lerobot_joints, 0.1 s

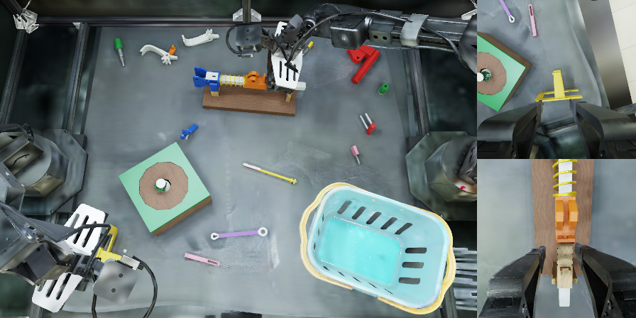R joints -31 13 12 13 48 -33, 200 -56 97, 0 33 -94, 100 -6 -2, 30. L joints -45 -11 19 4 78 -25, -204 245 198, 0 -8 -100, -93 36 -3, 32. Camera -248 -5 862, 32 2 -95, 2 -100 -2
{"right_j1.pos": -30.8, "right_j2.pos": 12.6, "right_j3.pos": 12.2, "right_j4.pos": 13.4, "right_j5.pos": 48.3, "right_j6.pos": -33.5, "right_grip.pos": 49, "left_j1.pos": -45.2, "left_j2.pos": -11.0, "left_j3.pos": 19.0, "left_j4.pos": 3.6, "left_j5.pos": 78.4, "left_j6.pos": -25.4, "left_grip.pos": 52}

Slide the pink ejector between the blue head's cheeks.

{"right_j1.pos": -34.2, "right_j2.pos": 7.0, "right_j3.pos": 12.7, "right_j4.pos": 12.9, "right_j5.pos": 53.5, "right_j6.pos": -33.5, "right_grip.pos": 50, "left_j1.pos": -40.2, "left_j2.pos": -4.3, "left_j3.pos": 14.9, "left_j4.pos": 2.0, "left_j5.pos": 76.5, "left_j6.pos": -22.8, "left_grip.pos": 50}
